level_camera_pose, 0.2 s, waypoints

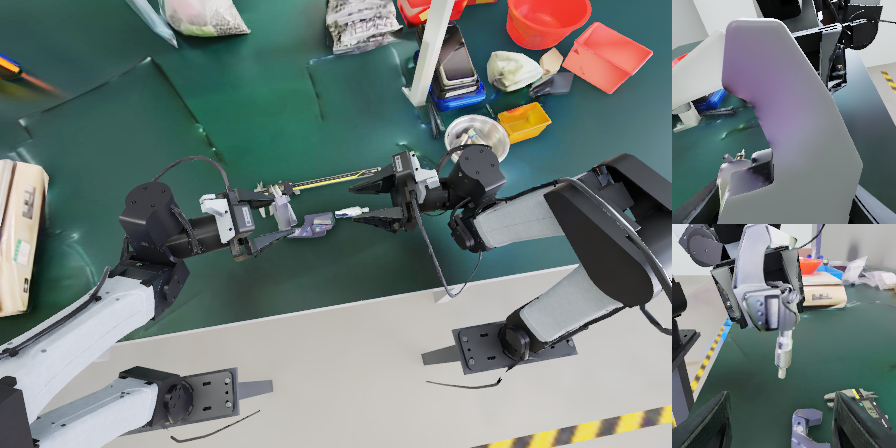R 23 536 263, -99 -2 -12, -12 0 99, 52. L -102 524 237, 93 15 32, 28 23 -93, 54. Camera 700, -3 92 39, 100 3 0
R506634316401498488488500599052 L474631309593515532528523407054

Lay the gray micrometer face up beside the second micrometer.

R507638312401500484484511598053 L486627307599504510509516402014
